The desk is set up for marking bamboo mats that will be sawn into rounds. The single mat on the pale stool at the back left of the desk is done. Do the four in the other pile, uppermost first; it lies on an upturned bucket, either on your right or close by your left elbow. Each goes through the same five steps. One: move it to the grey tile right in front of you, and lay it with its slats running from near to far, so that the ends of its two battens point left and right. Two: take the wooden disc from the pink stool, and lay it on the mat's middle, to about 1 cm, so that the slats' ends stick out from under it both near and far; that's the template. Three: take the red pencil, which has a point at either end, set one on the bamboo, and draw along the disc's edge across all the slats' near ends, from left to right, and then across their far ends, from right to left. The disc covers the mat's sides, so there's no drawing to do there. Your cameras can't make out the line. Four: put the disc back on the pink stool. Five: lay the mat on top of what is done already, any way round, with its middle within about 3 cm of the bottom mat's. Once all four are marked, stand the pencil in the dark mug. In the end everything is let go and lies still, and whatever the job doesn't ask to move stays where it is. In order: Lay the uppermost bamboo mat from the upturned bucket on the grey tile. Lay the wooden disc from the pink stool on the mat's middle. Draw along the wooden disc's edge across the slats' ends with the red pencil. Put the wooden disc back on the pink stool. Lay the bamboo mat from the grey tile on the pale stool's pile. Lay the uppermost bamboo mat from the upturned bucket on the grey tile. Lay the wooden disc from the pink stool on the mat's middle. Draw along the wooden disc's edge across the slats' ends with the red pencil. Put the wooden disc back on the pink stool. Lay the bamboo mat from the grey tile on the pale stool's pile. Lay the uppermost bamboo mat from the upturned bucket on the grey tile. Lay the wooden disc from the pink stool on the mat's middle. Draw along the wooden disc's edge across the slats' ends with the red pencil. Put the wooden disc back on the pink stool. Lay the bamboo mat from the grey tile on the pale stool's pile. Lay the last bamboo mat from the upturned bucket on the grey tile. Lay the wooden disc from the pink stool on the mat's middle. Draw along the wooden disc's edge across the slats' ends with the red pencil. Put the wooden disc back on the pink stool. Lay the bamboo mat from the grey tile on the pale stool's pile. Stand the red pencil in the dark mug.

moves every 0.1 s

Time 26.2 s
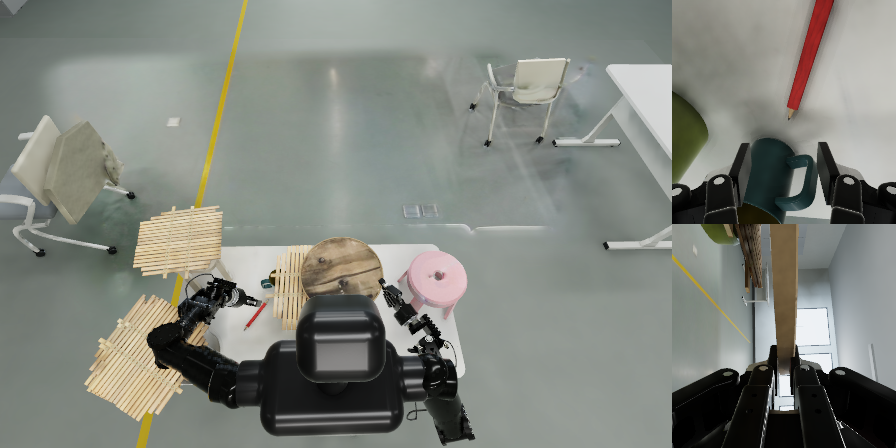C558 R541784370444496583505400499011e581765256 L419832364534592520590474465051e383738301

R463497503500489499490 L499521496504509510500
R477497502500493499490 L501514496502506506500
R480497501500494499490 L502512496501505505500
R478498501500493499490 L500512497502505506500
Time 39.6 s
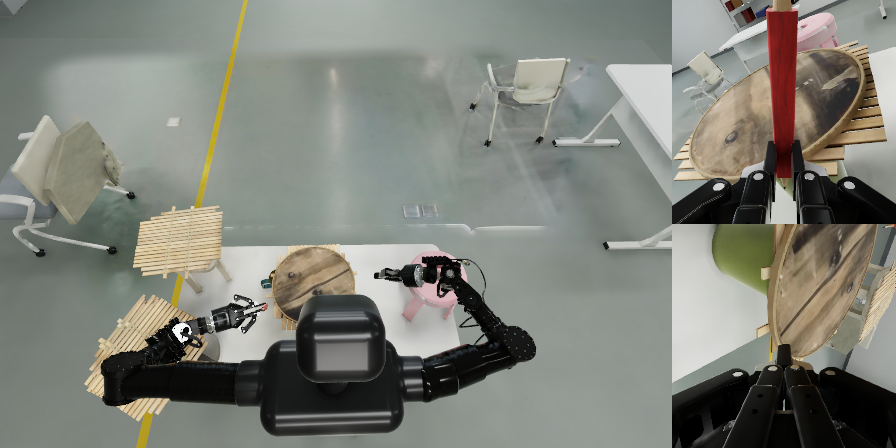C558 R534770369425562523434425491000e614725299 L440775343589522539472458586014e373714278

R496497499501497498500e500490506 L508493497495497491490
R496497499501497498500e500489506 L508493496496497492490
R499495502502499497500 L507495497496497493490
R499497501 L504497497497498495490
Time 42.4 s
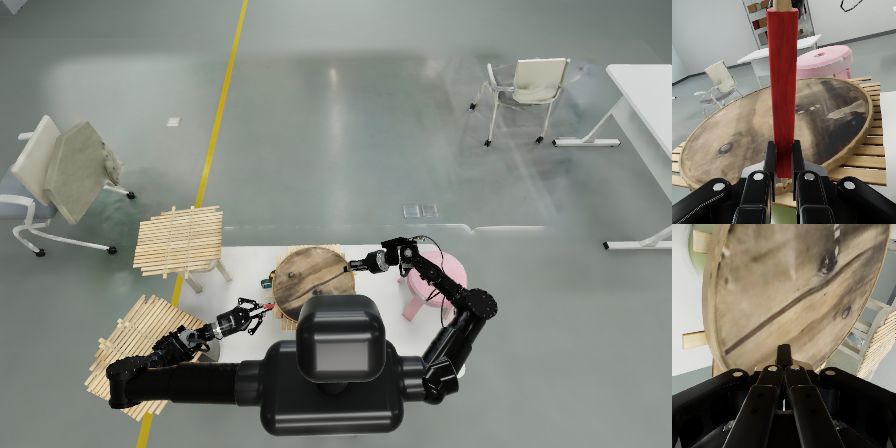C558 R508776377429570510430432476000e597727325 L445775343589509544460471587014e373721277

R466508508499493499500e470493526 L500504501e501508494
R467503512501494500500 L499507499
R478502506500496500500 L500504500
R481506502499497500500 L500502501
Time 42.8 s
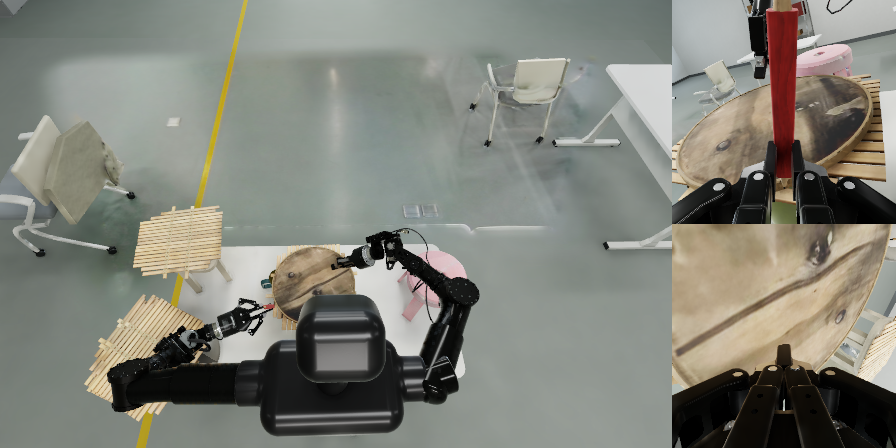C558 R496779381429571504431433471000e585726333 L445776343589509544460471587014e374723276

R483509504500497500500 L500502501
R481509503500496500500e481495511 L499502501
R488505500e489490508 L500501501
R495503502 L500502501
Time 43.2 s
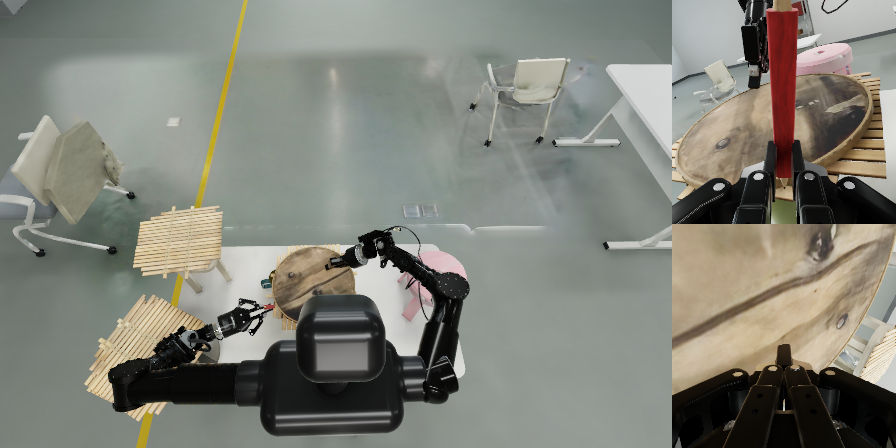C558 R491782382429571502432433469000e580725336 L445777343589509544460471587014e374724276

R499507501 L500503501
R501511500 L500503501
R500510499
R500507499e498494502 L500501501
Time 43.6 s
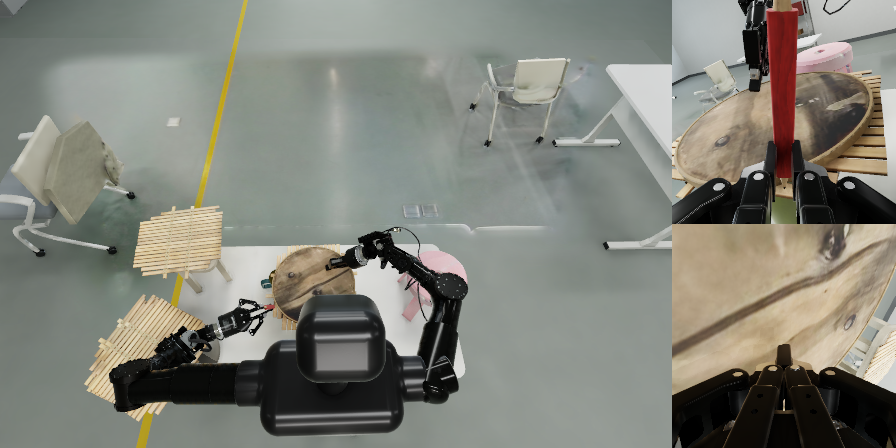C558 R491786382429571501432433469000e579726336 L445778343589509544460471587013e374725276

R500506498e499492502 L500502501e501505495
R502503502 L500503500e501507495
R503505502 L499505499
R503506500 L499504500
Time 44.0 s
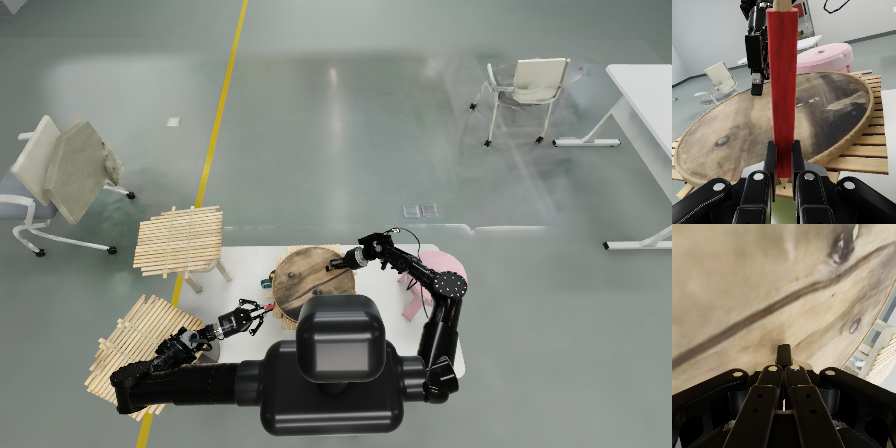C558 R491787382429571502433433468000e579724336 L445779343589508544460471587013e374727275

R502505499 L499504500
R501503499e499496501 L499504500
R501503499e499496501 L499503500
R502503499 L499503500
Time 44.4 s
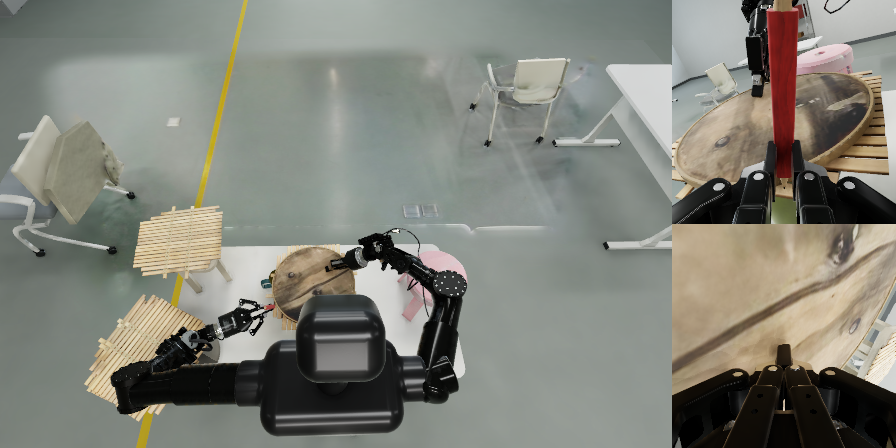C558 R491787382429570502433433469000e579723336 L445779343589508544460470587013e374727275

R502503499 L499504500
R502503499 L499504500
R502503499 L499503500
R502503499 L499503500
R502502499 L499504500
R502502499 L499504500
R502502499 L499503500
R501502499 L499503500
R501502499 L499504500
R502504499 L499504500
R503506499 L499503500
R502506499 L499503500
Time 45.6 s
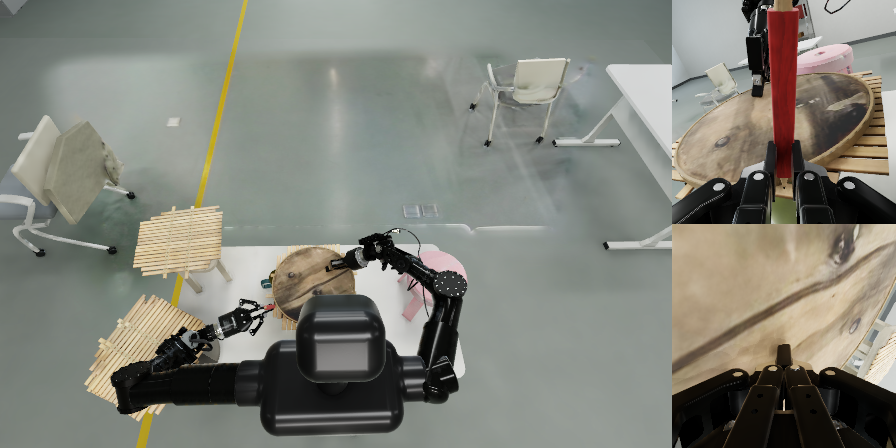C558 R491787382428570502433432469000e579724336 L445779343589508544460471587013e374727275

R502506499 L499503500
R503506499 L499503500
R503506499 L499503500
R502506499 L499503500
R502506499 L499503500
R503506499 L499503500
R503506499 L499503500
R502506499 L499503500
R502506499 L499503500
R503506499 L499503500
R503506499 L499503500
R502506499 L499503500
R503506499 L504502492499501502490
R503506499 L509501485498503502490
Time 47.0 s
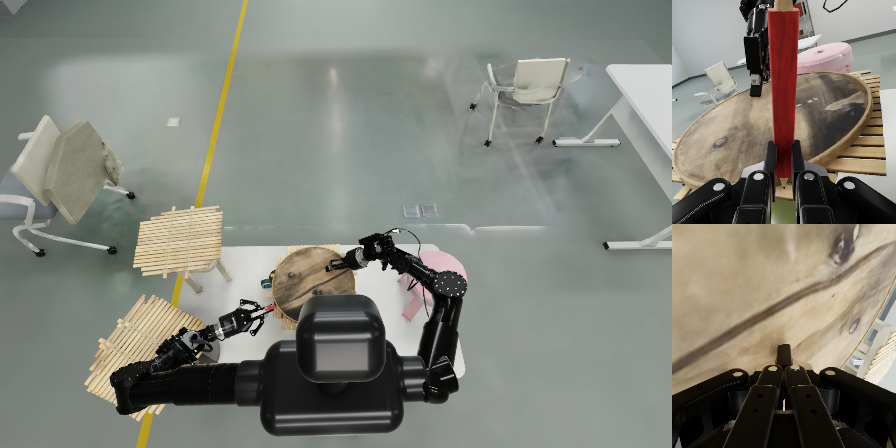C558 R491787382428570502434432469000e579723336 L446779342590509543461470587013e374727274

R502506499 L514501480497504500490
R502506499 L515501481497504500490
R503506499e498494502 L517501481498504500490
R503506499e498493502 L517501482498504500490
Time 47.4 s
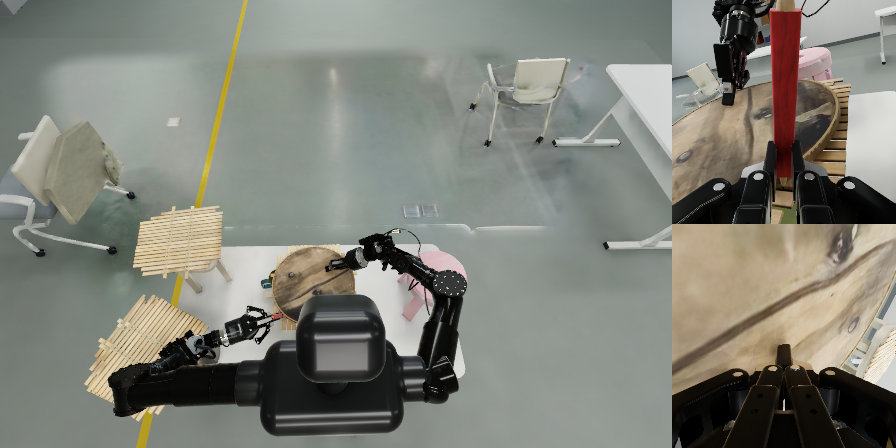C558 R491787382428569502434432469000e579723337 L452779335592510538466472590014e374725273

R503506499 L519501484498503500490
R503506499 L520501485498503500490
R503506499 L521501486498504500490
R503506499 L521501487498504500490
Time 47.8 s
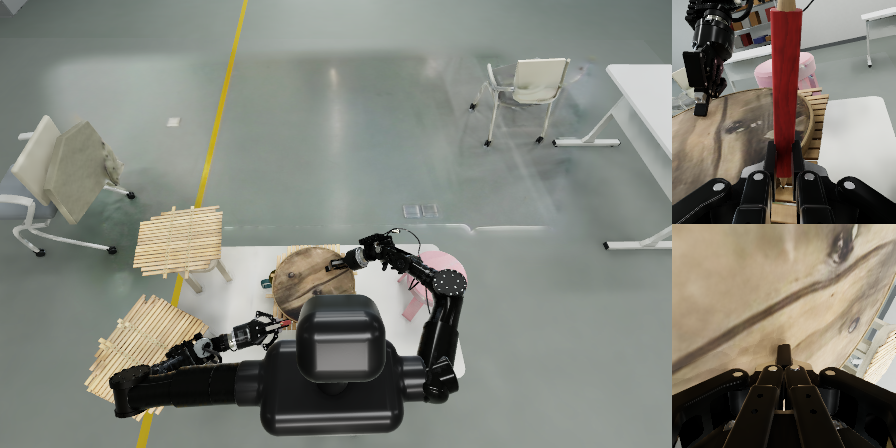C558 R491787382428569502434432469000e579722337 L460778330594511534470474592014e374726273

R503506499 L522501489499504500490e503512495
R503506499 L523501491499503500490e503514496
R503506499e497493502 L524501492498503500490
R503506499e497492502 L524501493499503500490
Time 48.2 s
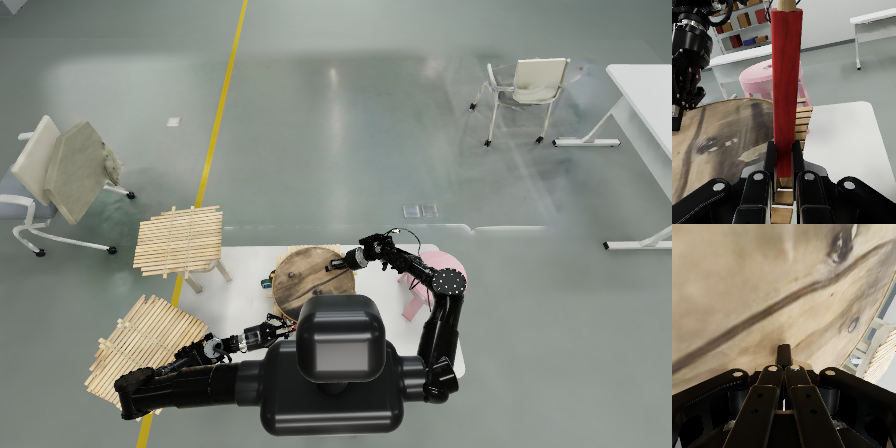C558 R491787382428569502434432469000e579721337 L470778326595511529475475594014e375732272

R503506499 L524501495499504501490
R504506499 L524501496499503501490
R504506499 L524501498500503502490
R503506499 L524501500500503502490
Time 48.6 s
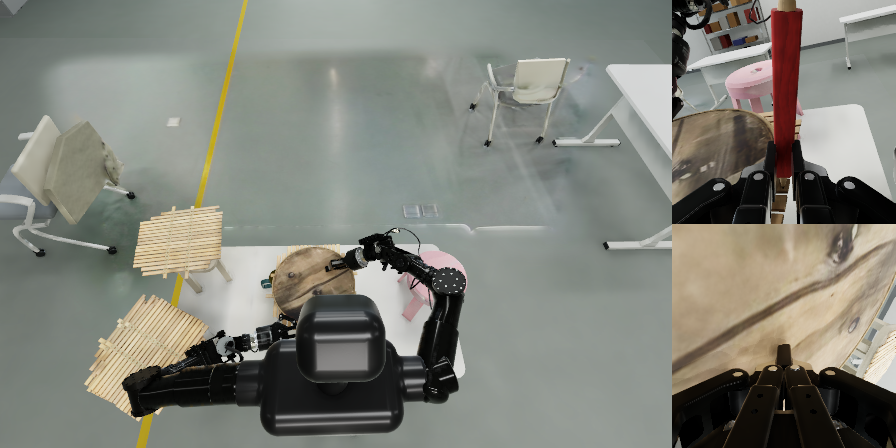C558 R491787382428569502434432469000e578720337 L480778325596513525479476595014e377738274

R503506499 L524501502500503502490
R504506499 L524501502500503502490
R504506499 L524501503
R503506499e497494502 L524501504500502502490
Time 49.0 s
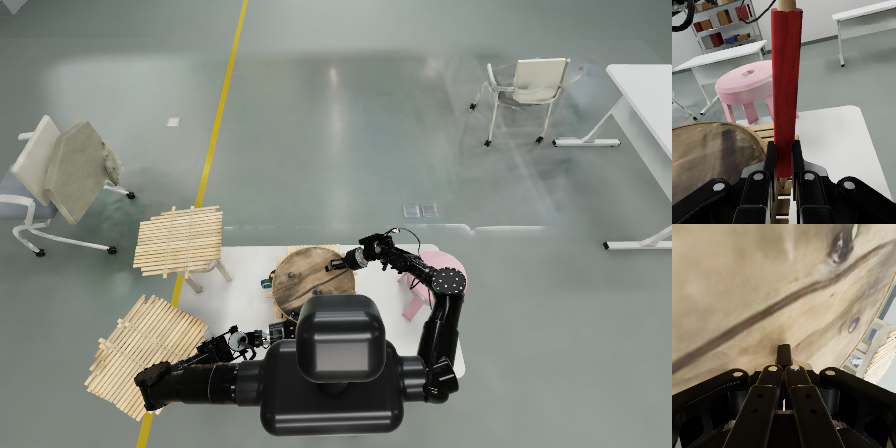C558 R491787382428569502434432469000e578720337 L488778326597514522482475595014e380744277

R503506499e497493502 L524501507500501503490
R503505499 L523501508501501503490
R503506499 L522501509501501503490
R503506499 L522501511500501503490
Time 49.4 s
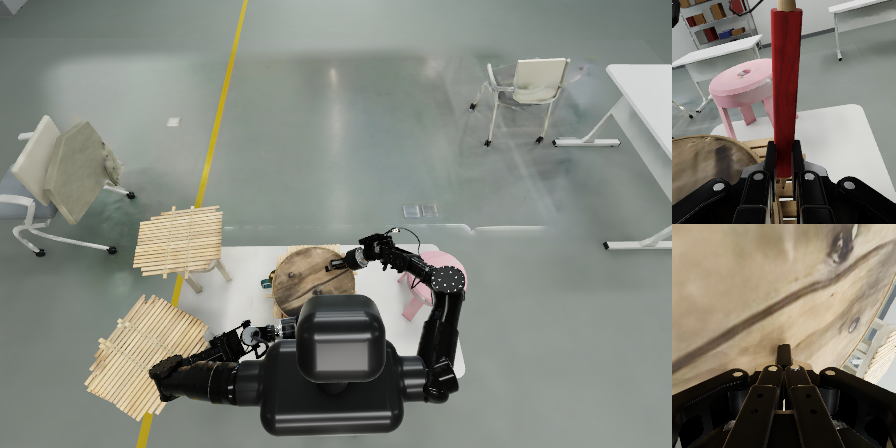C558 R491787382428569502434432469000e578718338 L497778329596518520485474595014e385752283

R503506499 L521501513500500503490
R503506499 L520501514501500503490
R503506499 L519501515501499503490
R503506499 L519501516500499504490
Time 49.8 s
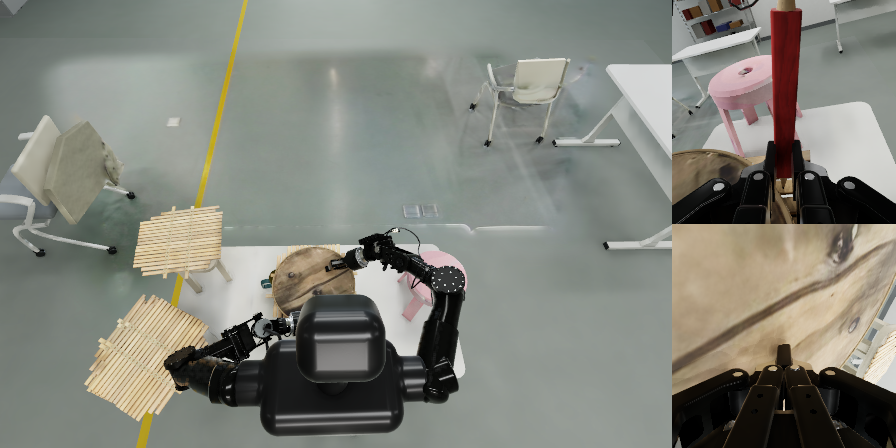C558 R491787382428569502434432469000e578718338 L506778335595522521486473595014e391758291

R503506499 L518501517500499504490
R503506499 L517501518500498503490
R503506499e497495502 L516501519499498503490
R503506499e497494502 L515501520499498503490
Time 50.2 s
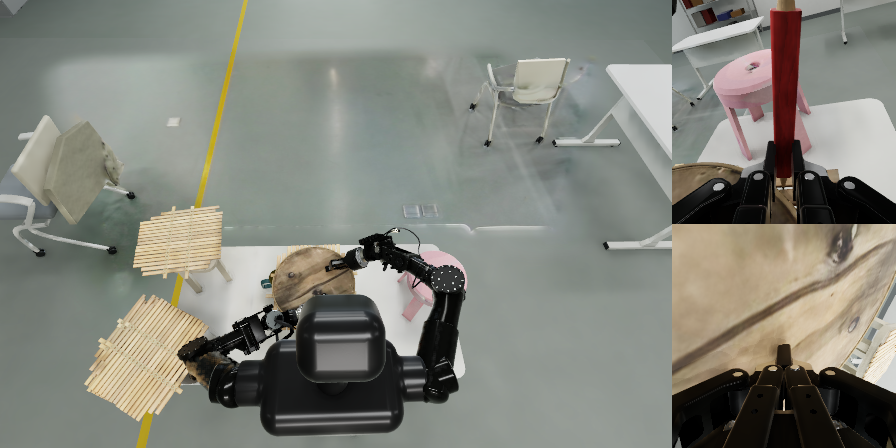C558 R491787382428569502434432469000e578717338 L513778342594526522485473595014e398761298

R502495499 L514499520499498503490
R500484499 L513496520498497503490
R508478496500502499500 L506487515499498502490
R515474495501504502500 L500478509
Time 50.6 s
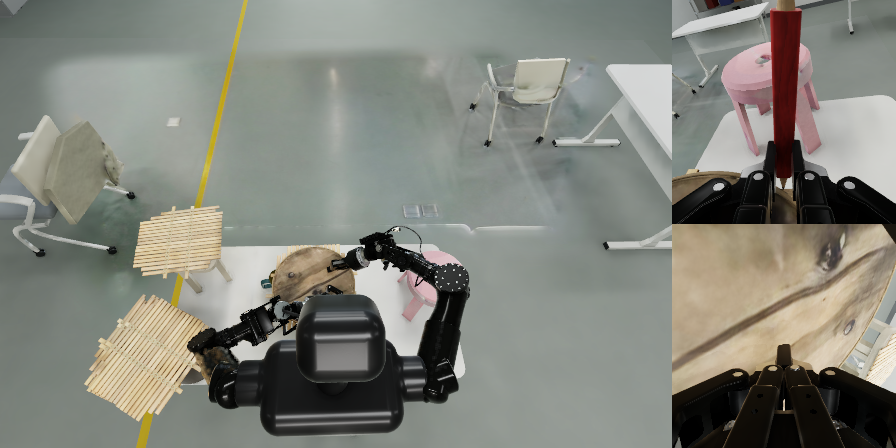C558 R494784380430572502431434471000e581712337 L516776348592531525483476595014e403761304

R525479494501505502500 L499482503
R529482494502506502500 L500492501
R530483494502506503500 L500497501
R531484493501506503500 L500497500
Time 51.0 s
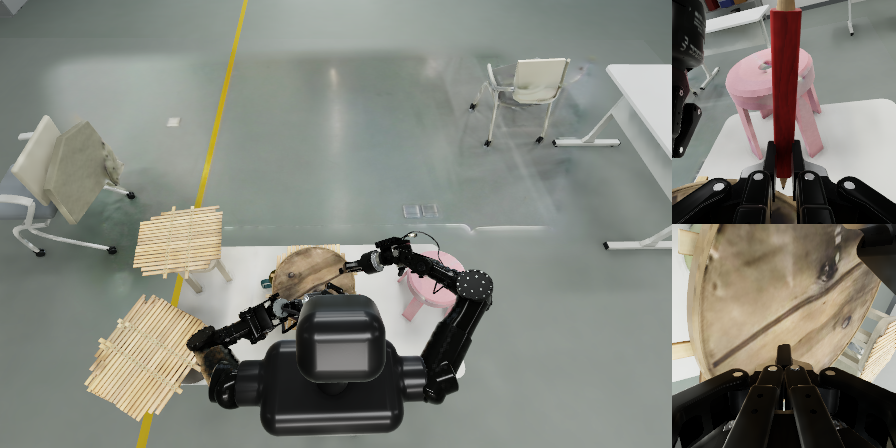C558 R505778376429570507431433474000e592708330 L516774349592530524483475595014e402760305

R531485493501506502500 L500497500
R531486492501506502500 L500497501
R531485493501507502500 L500497512499498501490
R530485493501507502500 L500498521497496502490
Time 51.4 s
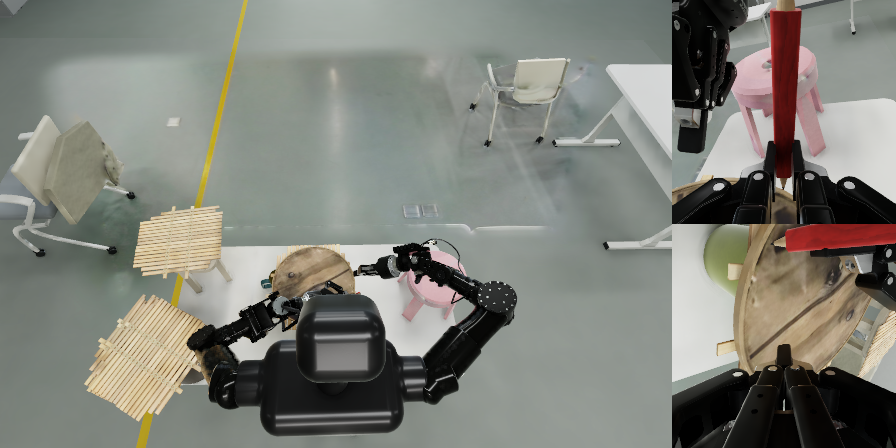C558 R518774372429569512430432480000e603704320 L515773352591532526481476595014e403760307

R530485492501506502500 L500497528497495502490
R530485492501506503500 L500497531496495502490e507489519
R528486493501506502500 L500496533496494502490e507487521
R525488494501505502500 L499496534497494503490
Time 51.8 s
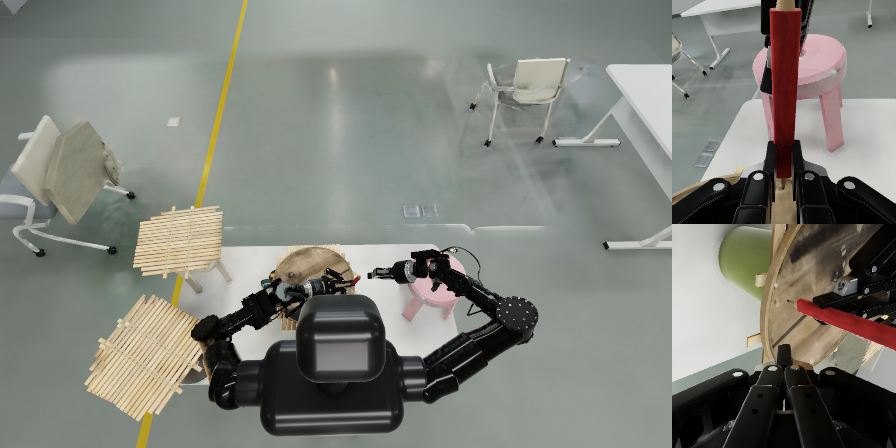C558 R530770368429568518430431484000e610701309 L515773364588536531474482595014e406757313

R513492497501503502500 L500497533496494503490
R504495500 L501497533496493502490
R498496501 L503497532495493501490
R498496502 L503498531495493501490e511487517
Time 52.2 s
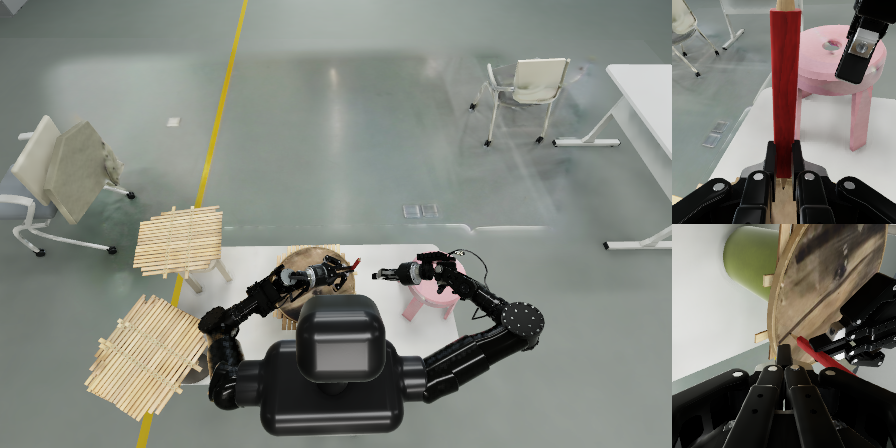C558 R533769367429568519430431486000e611701306 L514773377583541537465488593014e411754319

R497496501 L502498520498495500490e504485514
R497496501 L501497517499496501490
R498497501 L499500518498496501490
R499497502 L501499518498496501490
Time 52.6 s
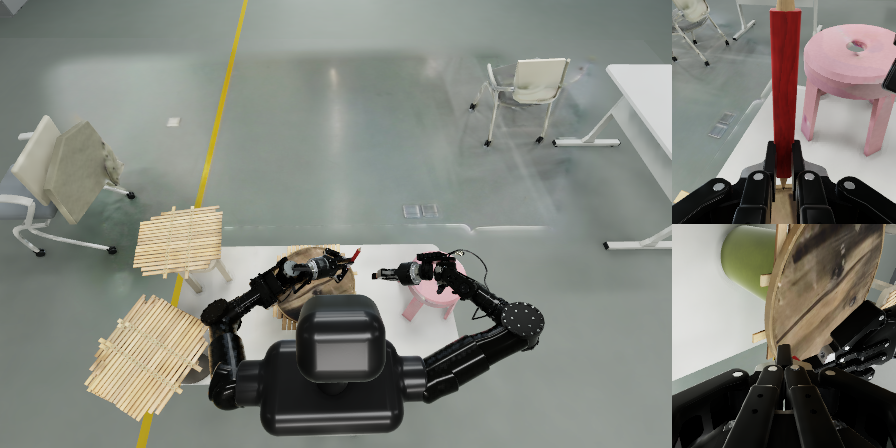C558 R532769367429567519430430486000e611701306 L514773385581543540460490591014e413750323

R499498501 L502499514498497500490
L502498508e500487508
L501501505499499500490e497486508
L497502509
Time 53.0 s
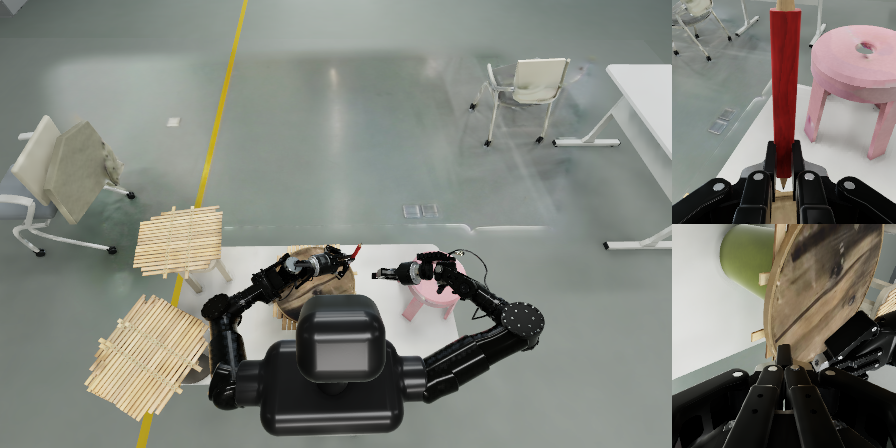C558 R532769368428567520430430486000e611701306 L514773388580544541458493590014e414747326

L498503509500498501490
L499504506
L500504505499498500490
L500504506e500490505
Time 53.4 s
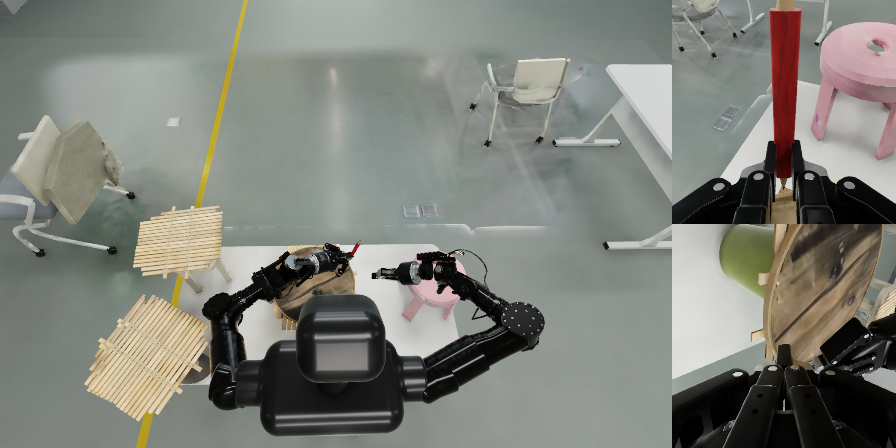C558 R532769368428567520430430485000e611701306 L514775390579545542456494589013e414746327

L500503504e499490505
L498499505
L499499502
hold
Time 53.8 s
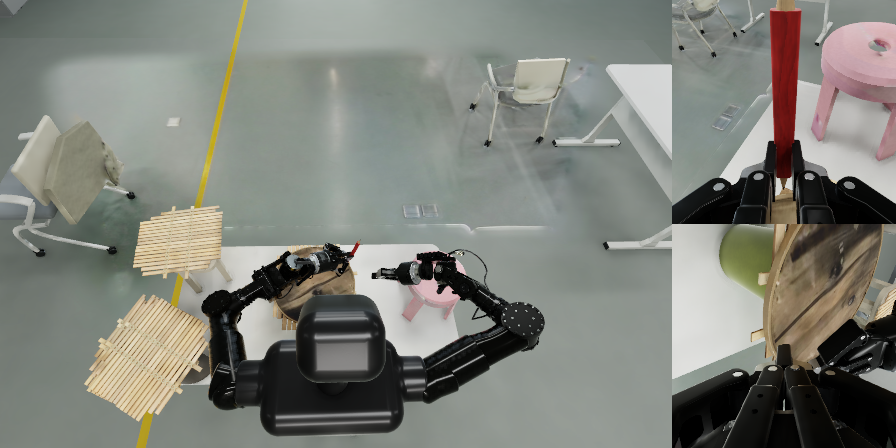C558 R532769368428567520430430485000e611701306 L514775391579545543455494589013e414744328

hold
R490503498
R479506495500500499500
R470509490499500498500
R466510488
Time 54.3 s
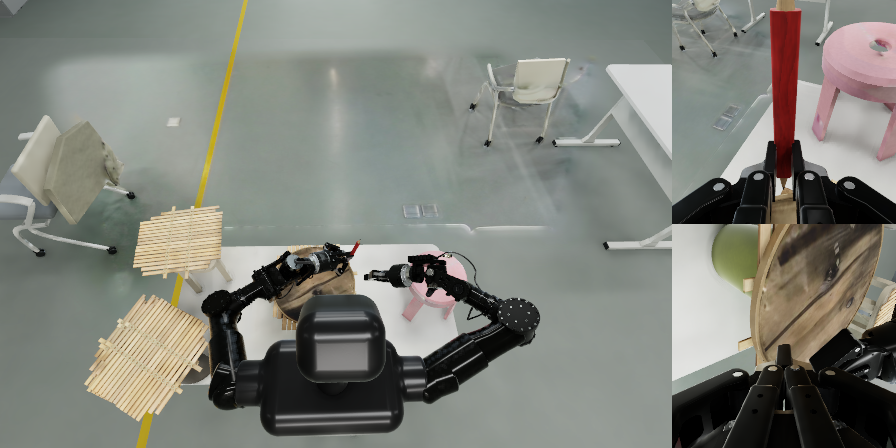C558 R524770366430568522429431487000e609701310 L514775391578545543455493589013e414744328

R465511487 Le498491504
R466512487498499499500 Le498489504
R466513487 L499498502
R465512487499499498500
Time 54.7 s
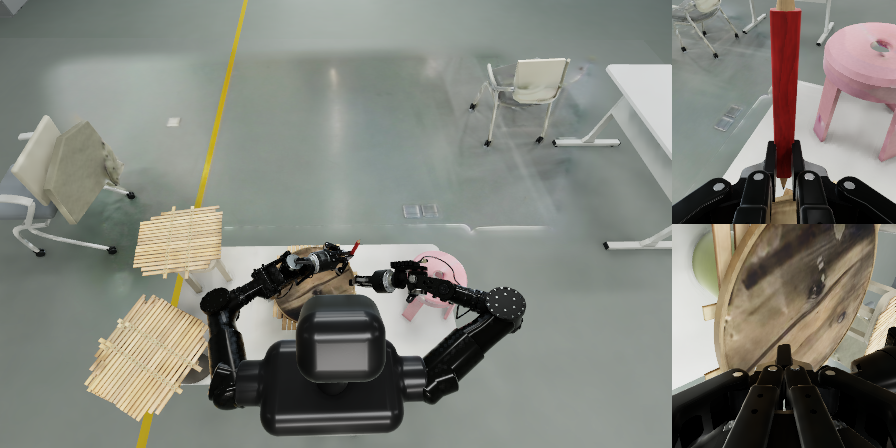C558 R511774363431569522428432488000e604704318 L514774392578545543455493589013e413742329

R465512486 L501503498
R464511486498499499500 L501505499
R464512486 L500505500e500493503
R466512486499499499500 L500506499e499492503
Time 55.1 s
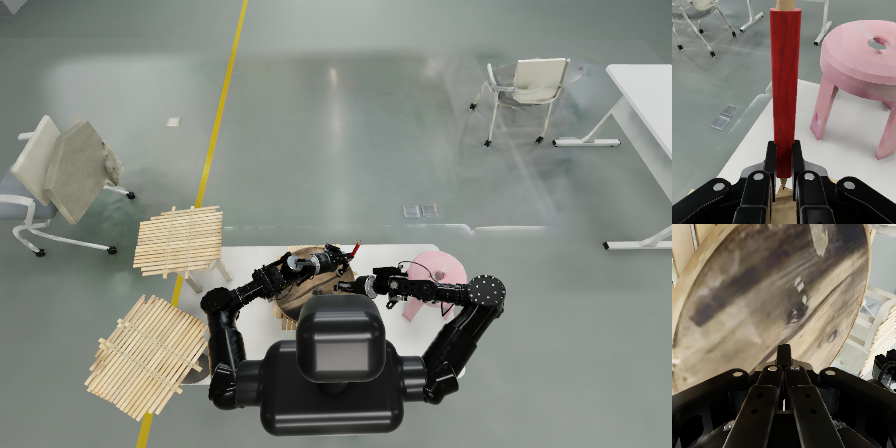C558 R499777360432570522427432489000e597707326 L514776391579545542455494589013e413741329

R478508489 L499501502
R483510491 L499501502
R486514494 L500503501
R486516493499499499500 L500503500
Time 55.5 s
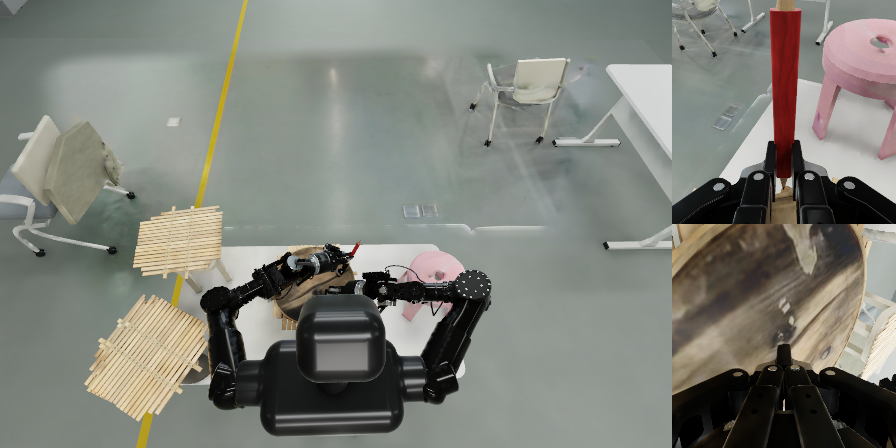C558 R491781357432570522427433489000e591710331 L514777391578545543455493589013e413740329

R492510495 L500502500
R498510497 L500504500
R502512498 L500505500
R502512497 L500505499
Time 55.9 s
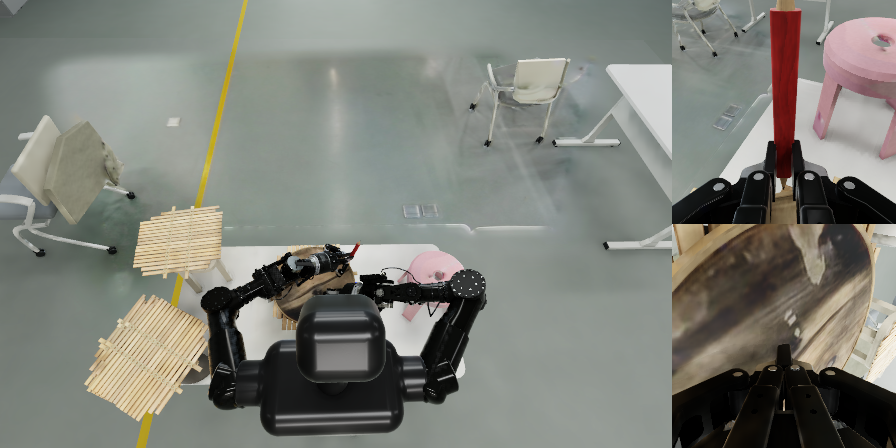C558 R490784356432570521427433488000e589712333 L514777391578545543455493589013e413741329

R501509498e497500502 L500504499
R502509498e497499502 L500504499e500494502
R501507499 L500505499e500494503
R502508499 L498504502
